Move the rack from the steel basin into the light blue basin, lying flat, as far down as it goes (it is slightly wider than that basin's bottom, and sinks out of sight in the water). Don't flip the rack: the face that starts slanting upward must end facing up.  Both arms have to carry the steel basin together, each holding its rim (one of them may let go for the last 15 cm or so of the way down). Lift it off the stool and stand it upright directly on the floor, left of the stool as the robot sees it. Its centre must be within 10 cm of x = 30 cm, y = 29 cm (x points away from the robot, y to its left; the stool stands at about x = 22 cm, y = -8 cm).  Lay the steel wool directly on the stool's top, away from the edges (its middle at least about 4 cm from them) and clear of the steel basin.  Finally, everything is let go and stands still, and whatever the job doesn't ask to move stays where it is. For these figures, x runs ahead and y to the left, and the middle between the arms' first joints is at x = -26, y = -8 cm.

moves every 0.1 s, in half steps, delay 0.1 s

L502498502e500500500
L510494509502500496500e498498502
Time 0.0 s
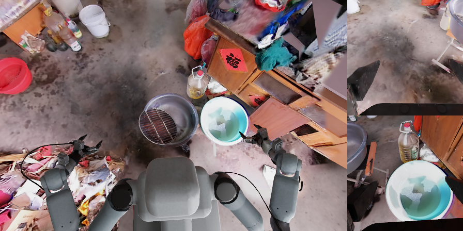C572 R603762320464559573590501544102e608730178 L381761305528557577595497469102e395730164

L521488517504498492500e494494502
L533484524505498488500e492490504
L543482526505500484500e488486505
L546480531503498480500e484484507
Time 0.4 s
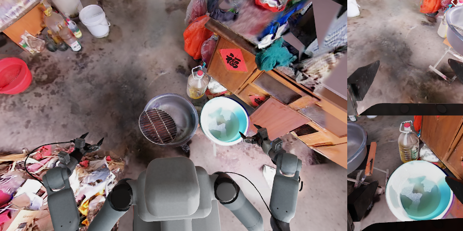C572 R603762320464559573590501544102e608730178 L385757309530552580595491470102e394728165

L552480533503496476500e483482509
L558482531501496474500e483480509
L560488530498494472500e481480509
L565492528494494470500e479478511
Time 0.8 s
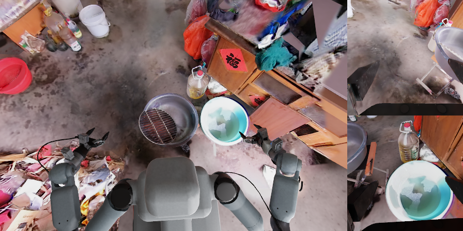C572 R603762320464559573590501544102e608730178 L395752316535544582593474474102e390725166

L569498522490494465500e479478513
L569506516486494465500e479478513
L568516510482492465500e481478513
L572522502478494465500e481478513
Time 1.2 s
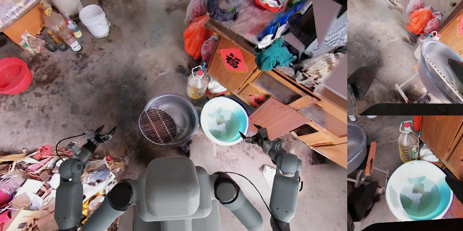C572 R603762320464559573590501544102e608730178 L407752321541540582585450483102e386721169

L574530494476496467500e481478515
L575534488472496468500e481478515
L577536480470496470500e481480515
L578536472470500472500e483482515
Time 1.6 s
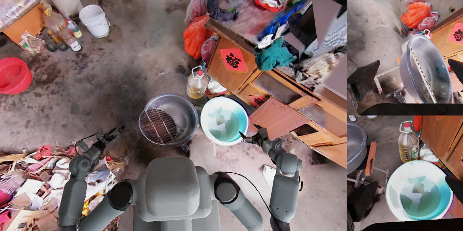C572 R603762320464559573590501544102e608730178 L421757320547544577570428498102e382717172

L576538466469502474500e485484515
L570534464469502476500e485486515
L566530462471502480500e487488513
L556524463475504485500e489490511
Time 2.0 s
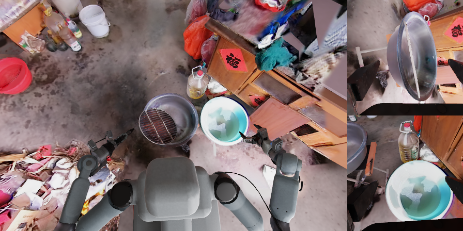C572 R603762320464559573590501544102e608730178 L435764314555550567555418516102e379714175

L548518467481504487500e491492510
L536514474487504489500e494492506
L523508483490502493500e496496506
L510504493e498498504
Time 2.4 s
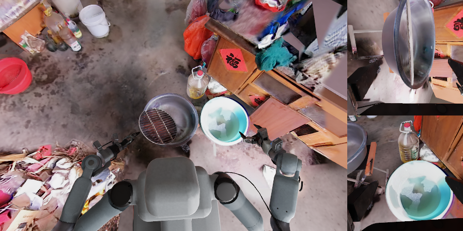C572 R603762320464559573590501544102e608730178 L443767309561553559548416525102e378712176

L506502496
L502500498
hold
hold
L515510511500500500460
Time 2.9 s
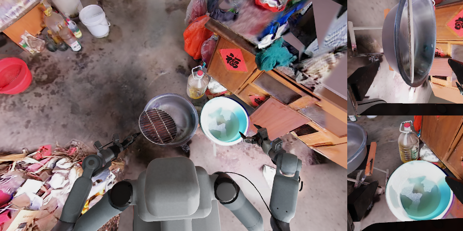C572 R603762320464559573590501544102e608730178 L444768308561553558548416526102e377712177

L529520522500500500460
L537524524500502500460
L535524524500502500460e456490564
L535526526500502500469e458488568
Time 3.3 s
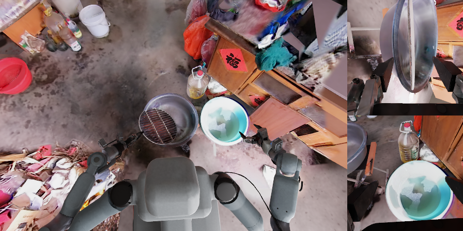C572 R603762320464559573590501544102e608730178 L448771313561553559548416526055e372712185

L533530524498502500482
L517520513498500500464
L504506504500500500468
L498500502500500500480
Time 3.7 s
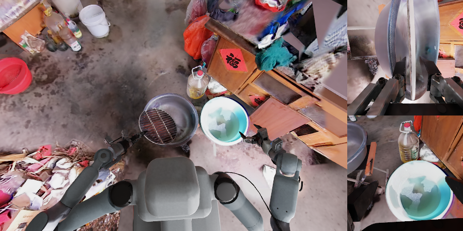C572 R603762320464559573590501544102e608730178 L454776316561554558548417526014e366710195

L500500502500500500494
L500500502500500500494
L500498502500500500494
L505464512504500496494
L513430525506498492494
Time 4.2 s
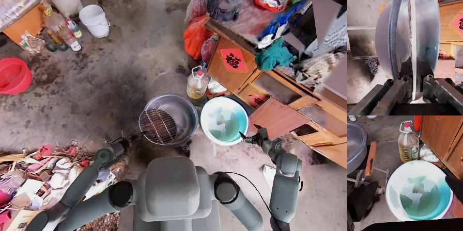C572 R603762320464559573590501544102e608730178 L453775317561554558548416527007e365711196

L521436549513498483494
L528460564515498477494
L519486553511496481494
L517490553511496481494
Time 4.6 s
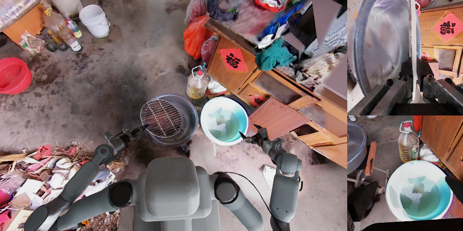C572 R603762320464559573590501544102e608730178 L458765326566541563537409521007e363711203

L522488561513496477494
L517492555511496481494
L517494555509496480494
L519490557511496479494
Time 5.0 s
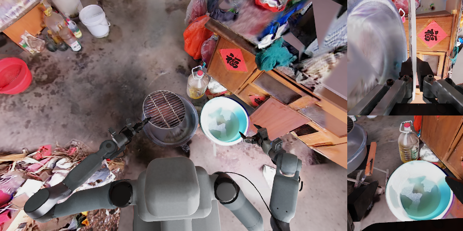C572 R603762320464559573590501544102e608730178 L462762337569525568522403513007e359710219

L517494553511498483494
L506500530505498490494
L507498524504498492494
L508494527507498488494
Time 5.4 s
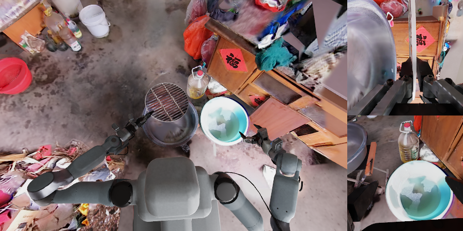C572 R603762320464559573590501544102e608730178 L465760346570513570511401508007e357709234

L510496527507498490494
L505500524504498492494
L505496518504500494494
L503496514502500496494
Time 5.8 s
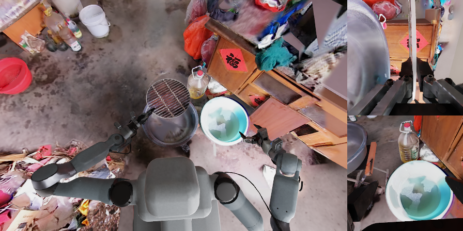C572 R603762320464559573590501544102e608730178 L467760350570506571504400504007e358709243

L503494514502498496494
L503492512504498494494
L505494512504500494494
L503496512
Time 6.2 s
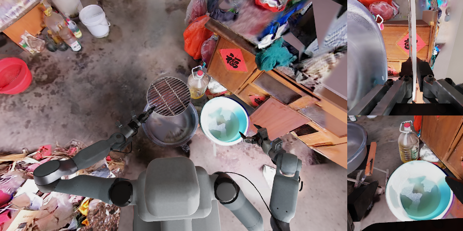C572 R603762320464559573590501544102e608730178 L468759352570503571501400503007e358709247

L501494512504498498494
L502492508
L502496502
L500494502
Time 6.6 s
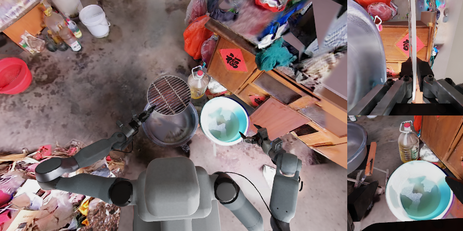C572 R603762320464559573590501544102e608730178 L469759354570501572500400502007e359709249

L500494502
L500494502
L500494502
L500494502
L500496502
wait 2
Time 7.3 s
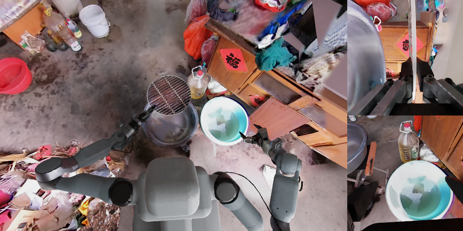C572 R603762320464559573590501544102e607730178 L469759354570500572500400501007e359709249

hold
R476500505513494491495
R453498509523488481495
R433498508527484482491e471500474
R433498510527482482493e473500478
R436504506525484479490
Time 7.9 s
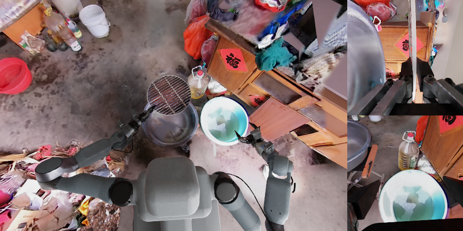C572 R595761322465551579585482550095e603731174 L469759354570500572500400501007e359709249

R433500508527484480493
R431498510529484482491
R433496510527484482494
R435496508527484482491
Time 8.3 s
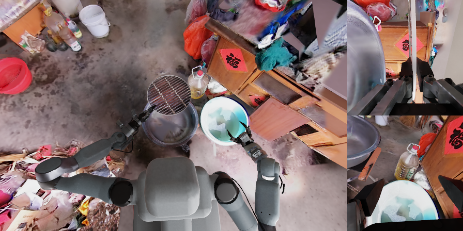C572 R583761324463541584574459553084e597734171 L469759354570500572500400501007e359709249

R433496508527484482493
R435498510527484482490
R435496510529484482493
R437496510529484482491
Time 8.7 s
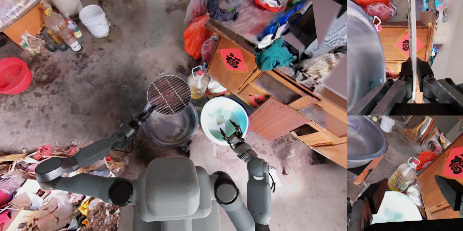C572 R571760326459530586560438550074e594739171 L469759354570500572500400501007e359709249

R435498508527484484494
R435496510527484484491
R437496510527484482493
R437494510529484482490
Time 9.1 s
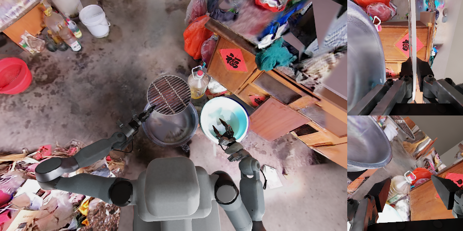C572 R558760328452519586544420542064e591745173 L469759354570500572500400501007e359709249

R439496509529484482493
R439498511527486484491
R441496511527486484493
R441496511527484482490
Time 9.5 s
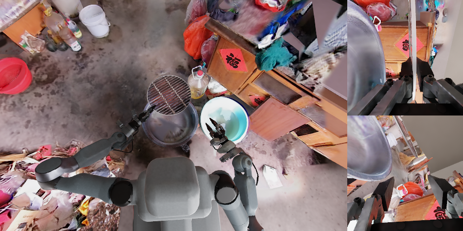C572 R546759330445509583527408528053e589754177 L469759354570500572500400501007e359709249

R441498511527484482493e514530533
R441496513527486482491e526522538
R437500512525484481494
R435498518523484485492
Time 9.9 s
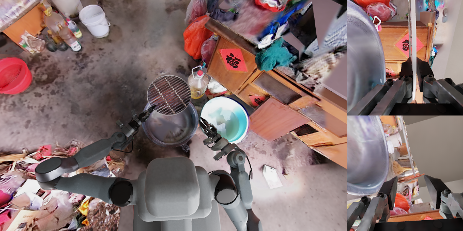C572 R534759332437502578510401511043e591761184 L469759354570500572500400501007e359709249

R441498523521488487495e537522556
R461496516512492493500e548498541
R471502514504496496500
R475500523
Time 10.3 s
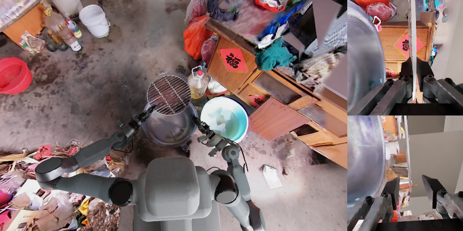C572 R524758336432499573501400499037e597765193 L469759354570500572500400501007e359709249

R475500523502498498500e522510537
R481500517e526502534
R485502513
R487500511
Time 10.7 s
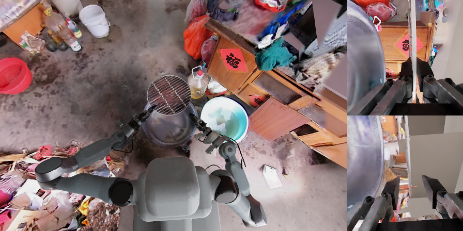C572 R519758340431498572501400498037e600767199 L469759354570500572500400501007e359709249

R489500509
R492502508
R492502508
R493502510
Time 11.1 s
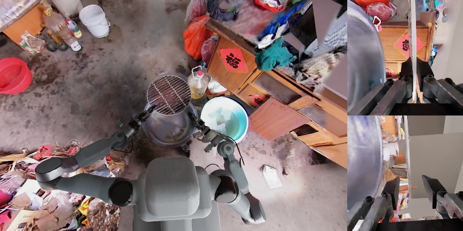C572 R517758341431498572500400498037e600769202 L469759354570500572500400501007e359709249

R494502508502500500500e507502514
R496502506e507500510
R496502502
hold
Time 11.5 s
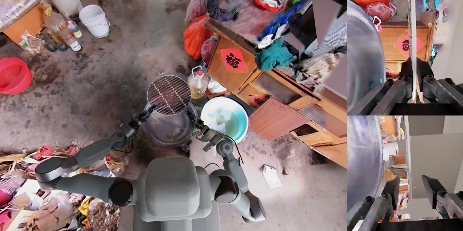C572 R516758343431498572501400497037e600770204 L469759354570500572500400501007e359709249

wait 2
R485500517500500498493
R472500530500500500493
R470496532502500500495
R483500519
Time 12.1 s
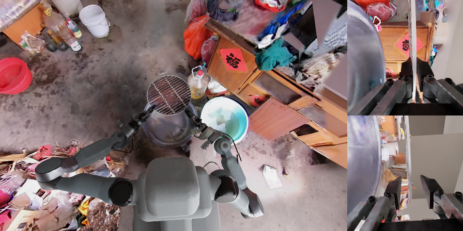C572 R513758346431498572500400497032e600772208 L469759354570500572500400501007e359709249

R485500515
R485502517
R485500517
R489500513
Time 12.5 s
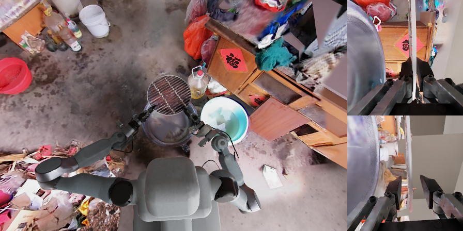C572 R509758350431498572500400497031e598776213 L469759354570500572500400501007e359709249

R491500510
R491500510
R491500510
R493500510
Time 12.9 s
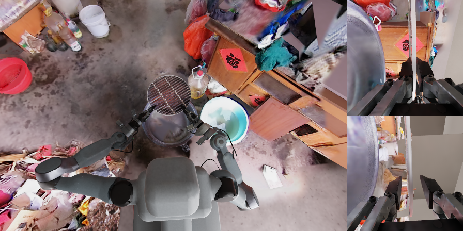C572 R507758352431498572500400497031e597778216 L469759354570500572500400501007e359709249

R494502508
R496502506
R498502504500500502469
R500500502500500502469
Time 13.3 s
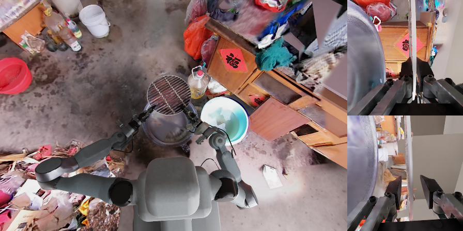C572 R506758353431498572500400497026e596779218 L469759354570500572500400501007e359709249

R500500502500500502480
R498498500500500500494
R498498500500500500494
R500498500500500500494
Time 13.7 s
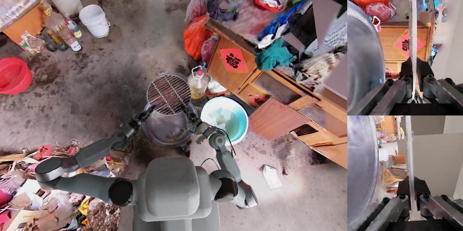C572 R506758353431498572500400497007e596779218 L469758354570500572499400501007e359709249

L500500500498502500539
L500500500498502500539
R498496500 L498498500500500500532
R498496500 L496502500500498500513
R500496500
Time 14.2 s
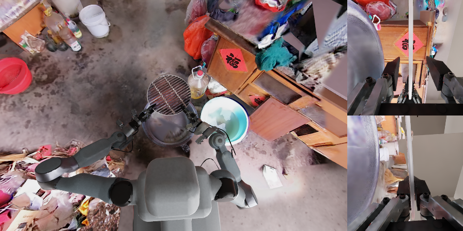C572 R506759353431498572500400498007e596779218 L469758354570500571499400501043e359709249

R500496500
R500496500
R500496500
R500496500
R500496500
R500496500
R500496500
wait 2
R527498510
R557498519
R559504521
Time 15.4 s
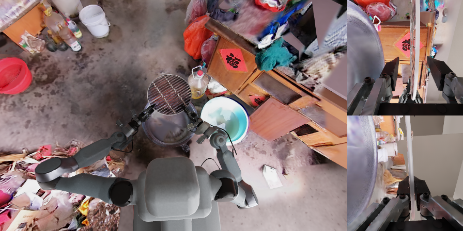C572 R509757354431497572501400497007e597778218 L468758354570500572499400501044e359709249

R559510517
R565508514
R561510516498504498494
R564512506494508496494
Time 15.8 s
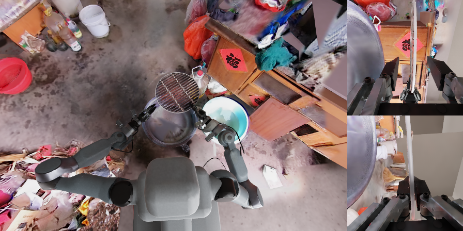C572 R521757357431497572501400497007e602774217 L468758354570500572499400501044e359709249

R567510492492508496494
R575512490494510494494
R545508493496506496494e523468475
R547508491496506498494e524464473
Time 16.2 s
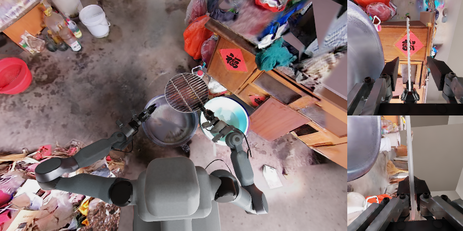C572 R534759357436502576498400501007e606769211 L468758354570500572499400501044e359709249

R559508485494508496494
R573512486492512496494
R549508489494508496494
R549506489496508496494
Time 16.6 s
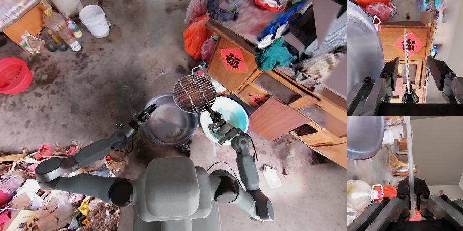C572 R546760355440505580497400504007e608762205 L468758354570500572499400501044e359709249

R561508485494508496494e512464467
R575510486492510496494e514456465
R551510491494508496494
R551512489494508496494
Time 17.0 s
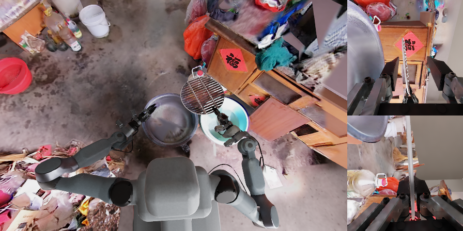C572 R557761352445509583495400508007e610757199 L468758354570500572499400501044e359709249

R563512486492510496494
R577512486492512496494
R553512491494508496494e511466481
R551516491494508496494e513462483
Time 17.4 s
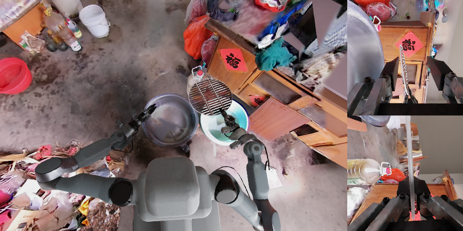C572 R569762350451514586493401512007e609753194 L468758354570500572499400501044e359709249

R561522487492510496494
R571526486490512495494
R569532486488512495494
R565538486486510493494e509466484
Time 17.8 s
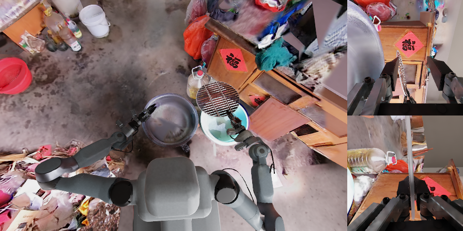C572 R580766348457520588492402518007e610747190 L468758354570500572499400501044e359709249

R557538487488510493494e511466489
R551546489486510493494
R547554489484510493494
R543550488484508495494
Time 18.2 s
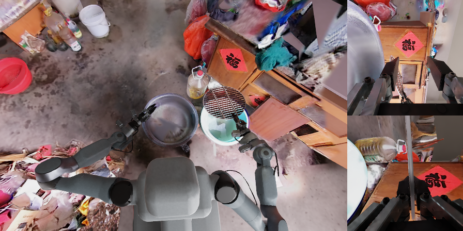C572 R591774345465529589490404527007e611743188 L468758354570500572499400501044e359709249

R535558490484506495494
R529568492482508493494
R525572491480508493494
R519572491482506495494e517484513
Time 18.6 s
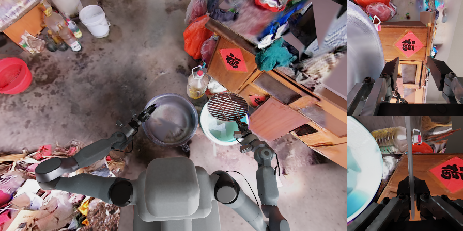C572 R598785343471540587488408538007e612741188 L468758354570500572499400501044e359709249

R516576493482504493494
R515582489480506493494
R510556493486504495494
R508552496488502497494
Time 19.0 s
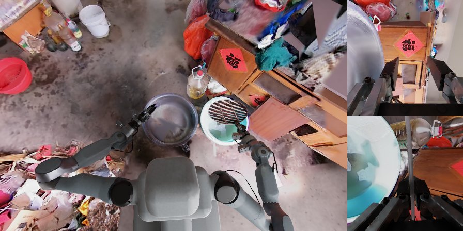C572 R600799342476551583486414549007e615739191 L468758354570500572499400501044e359709249

R510566497486504495494
R512580493482504495494
R508556494488502497494
R508552498492502498494
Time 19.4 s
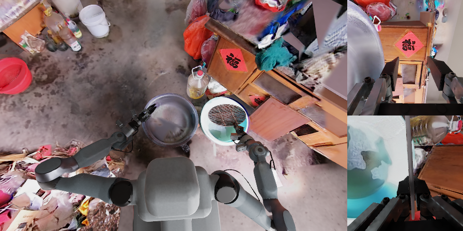C572 R602811341479559578485419557007e618740195 L468758354570500572499400501044e359709249

R506566500492502496494
R506578498490502495494
R504554498494502498494
R504554502496500500494
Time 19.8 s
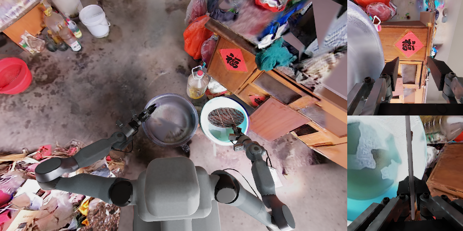C572 R602823341481563575485422561007e619742200 L468758354570500572499400501044e359709249

R504566504
R506576500494500498494
R504558498494500498494e505512522
R504544500
